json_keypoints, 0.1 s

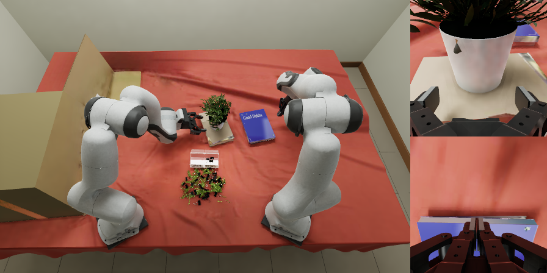R 552 -454 115, -6 25 -97, -98 -22 0, 1. L 514 -1 72, 19 -90 -40, -98 -20 0, 85. Camera -186 8 1181, 48 -1 -88, -2 -100 1
{"right": {"points": [559.0, -484.3, 230.5, 562.5, -452.0, 114.5, 541.7, -456.7, 114.5]}, "left": {"points": [491.4, 106.6, 120.0, 462.7, -11.9, 72.2, 565.4, 9.5, 72.6]}}

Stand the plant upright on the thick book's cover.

{"right": {"points": [558.8, -484.2, 230.6, 561.8, -452.0, 114.6, 541.9, -456.5, 114.6]}, "left": {"points": [489.7, 119.2, 127.4, 459.1, 0.3, 81.9, 562.2, 20.0, 82.0]}}
